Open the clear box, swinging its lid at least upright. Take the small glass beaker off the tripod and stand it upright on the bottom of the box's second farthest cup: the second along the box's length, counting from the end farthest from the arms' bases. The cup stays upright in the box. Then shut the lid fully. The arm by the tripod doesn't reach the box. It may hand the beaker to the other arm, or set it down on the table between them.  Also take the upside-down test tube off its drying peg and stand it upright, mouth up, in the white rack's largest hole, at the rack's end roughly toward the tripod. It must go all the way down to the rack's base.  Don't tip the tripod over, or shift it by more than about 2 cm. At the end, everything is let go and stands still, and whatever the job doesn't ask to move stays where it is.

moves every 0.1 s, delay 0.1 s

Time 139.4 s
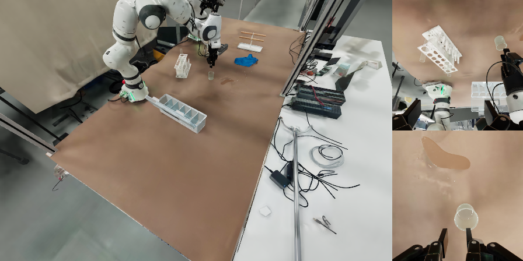C555 R528690535501600500441500419030e441568474 L515626597455571445578501438088e483554735

hold
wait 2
R501504500
R501508500
R503518501
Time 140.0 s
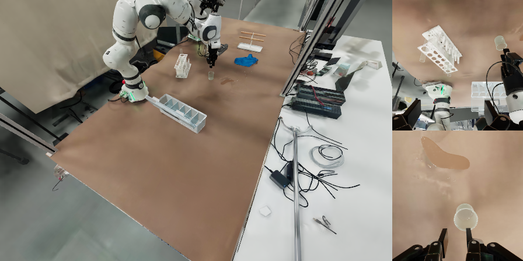C555 R528691535501600500441500419030e442569474 L515626597455571445578501438088e483554735

R505525500
R506529500
R505526500
R503521501
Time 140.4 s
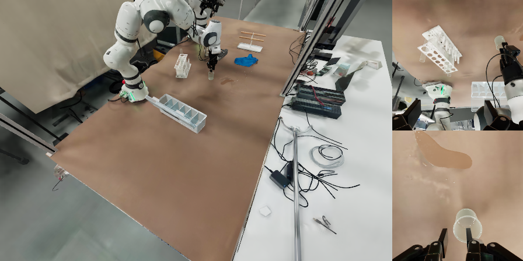C555 R529701535500600500441500419030e446573474 L515626597455571445578501438088e483554735

R502517501
R502511501
R502507500
R502503500
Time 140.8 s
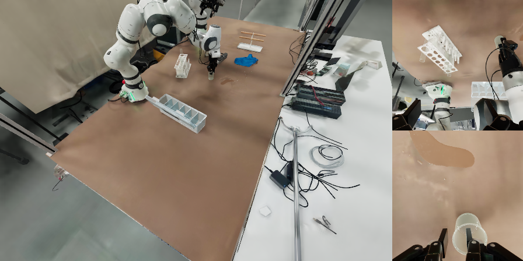C555 R529707535500600500441500419030e449576474 L515626597455571445578501438088e483554735

R502502500
R502501501500500500470
R501502501500500500470
R501502501500500500473
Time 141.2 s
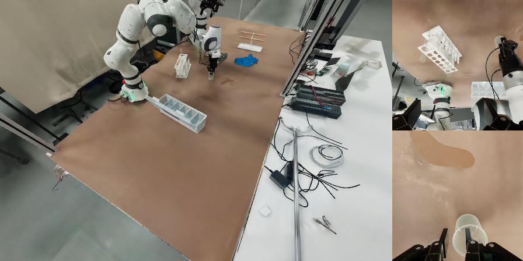C555 R529707535501600500441500419023e449577474 L515626597455571445578501438088e483554735

R501502500500500500482
R501500500500500500492
R500501500500500500493
R499500500499500500493
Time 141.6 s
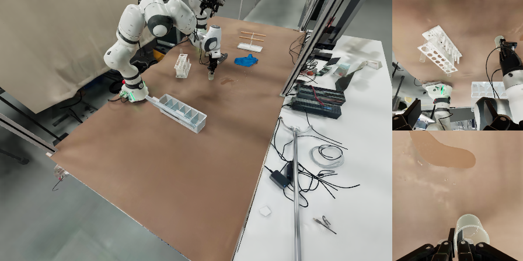C555 R530708535501600500441501419007e449577474 L515626597455571445578501438088e483554735

R499500500500500500493
hold
hold
hold
